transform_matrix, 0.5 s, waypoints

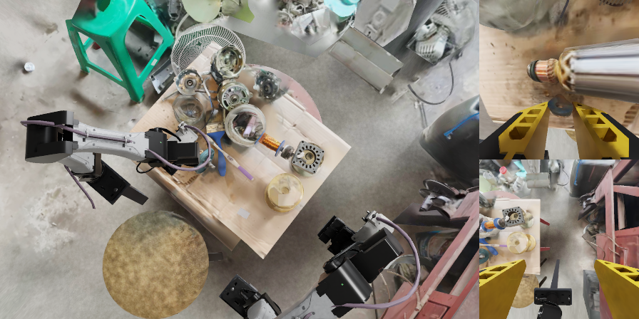R 276 -355 294, 45 1 -89, 1 -100 -1, 94. L 181 163 20, 17 13 -98, -5 -99 -14, 28. Camera 90 -172 1304, 16 13 -98, 63 -77 0
right matrix: 0.892 0.006 0.453 0.276 0.002 -1.000 0.010 -0.355 0.453 -0.008 -0.892 0.294; gripper: 0.094
left matrix: 0.985 -0.047 0.167 0.181 -0.069 -0.989 0.131 0.163 0.159 -0.141 -0.977 0.020; gripper: 0.028

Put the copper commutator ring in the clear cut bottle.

right matrix: 0.891 0.006 0.454 0.276 0.002 -1.000 0.009 -0.355 0.454 -0.007 -0.891 0.295
left matrix: 0.985 -0.047 0.164 0.181 -0.070 -0.988 0.134 0.163 0.156 -0.144 -0.977 0.062; gripper: 0.000
